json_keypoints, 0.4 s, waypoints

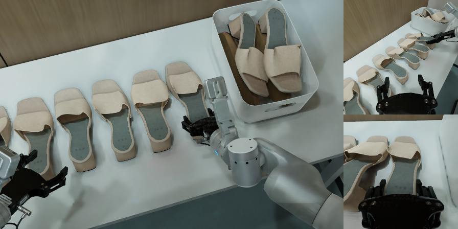R 655 -120 51, 77 10 -63, 9 -99 -5, 57. L 572 239 185, 64 -61 -46, -69 -72 0, 70. Camera 198 76 1055, 43 -12 -89, -27 -96 0
{"right": {"points": [562.8, -132.6, 127.1, 651.1, -81.7, 52.9, 658.4, -158.4, 49.1]}, "left": {"points": [495.1, 312.6, 240.7, 540.7, 206.6, 185.1, 603.0, 271.3, 185.2]}}

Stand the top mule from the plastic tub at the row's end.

{"right": {"points": [562.9, -132.7, 127.6, 650.6, -75.1, 53.8, 659.0, -165.2, 49.1]}, "left": {"points": [495.0, 312.8, 240.5, 540.3, 206.5, 184.9, 603.1, 271.8, 185.0]}}
